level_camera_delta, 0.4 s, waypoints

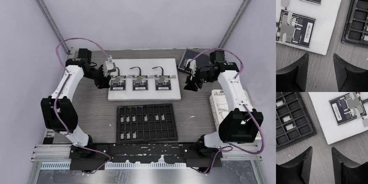R 236 752 470, -71 65 26, 35 1 94, 33. L -185 785 510, 66 72 20, 28 1 -96, 44. Camera 963, -2 87 50, 100 2 0

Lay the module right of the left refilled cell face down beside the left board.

R500500500500500500499 L483466461500493488499
